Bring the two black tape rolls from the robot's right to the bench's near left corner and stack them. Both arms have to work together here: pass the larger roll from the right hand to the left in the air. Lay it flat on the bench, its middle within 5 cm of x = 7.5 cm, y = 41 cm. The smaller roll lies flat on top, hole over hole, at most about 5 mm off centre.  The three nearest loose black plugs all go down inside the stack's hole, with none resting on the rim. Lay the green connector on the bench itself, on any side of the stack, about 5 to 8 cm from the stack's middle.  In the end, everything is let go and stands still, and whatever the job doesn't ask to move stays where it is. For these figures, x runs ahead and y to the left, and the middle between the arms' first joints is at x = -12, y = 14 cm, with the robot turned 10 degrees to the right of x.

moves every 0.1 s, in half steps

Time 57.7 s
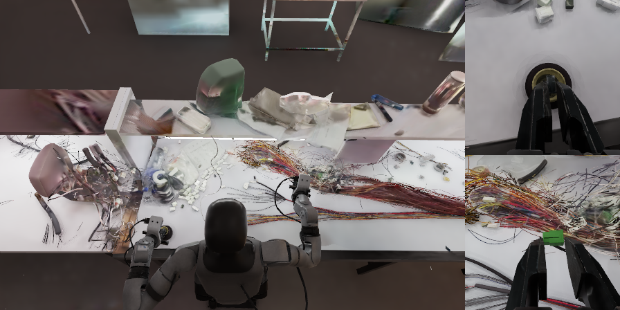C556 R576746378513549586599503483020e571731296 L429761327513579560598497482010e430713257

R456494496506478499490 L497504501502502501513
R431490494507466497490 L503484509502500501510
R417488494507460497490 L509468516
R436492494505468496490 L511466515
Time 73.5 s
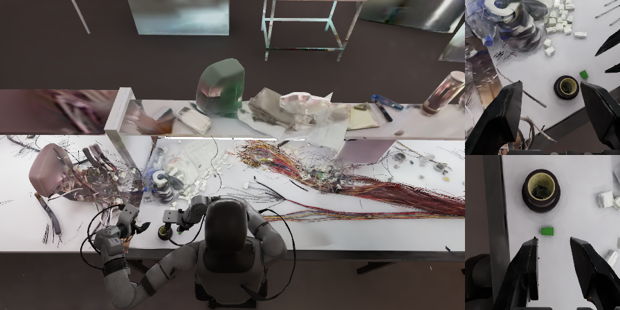C556 R446753329454589504506499600032e506707331 L415732330534571561588498453060e425700262

hold
hold
hold
hold
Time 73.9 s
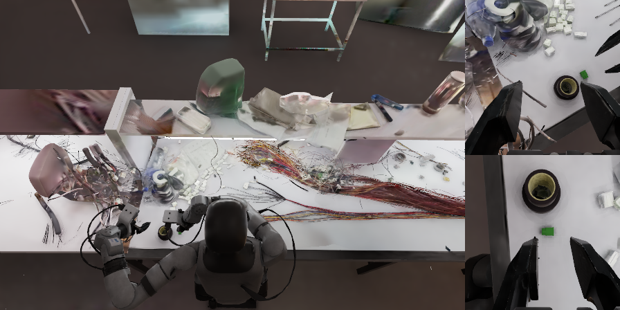C556 R446753329454589504506499600032e506707331 L415732330534571561588498453060e425700262

hold
hold
hold
hold
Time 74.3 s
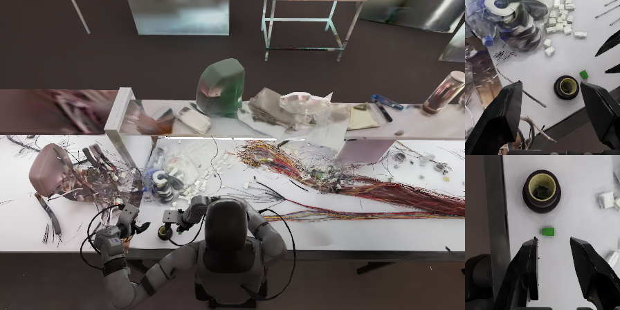C556 R446753329454589503506499600032e506707331 L415732330534571561588498453060e425700262

hold
hold
hold
hold
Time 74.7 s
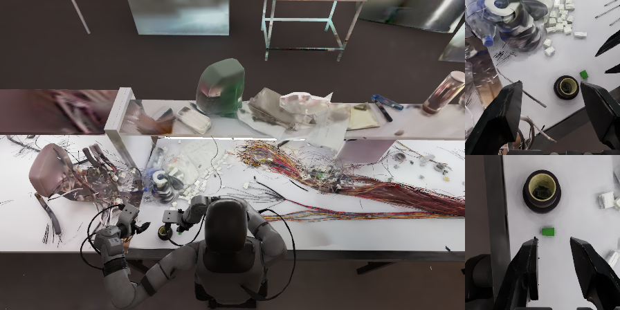C556 R446753329454589503506499600032e506707331 L415732330534571561588498453060e425700262

done
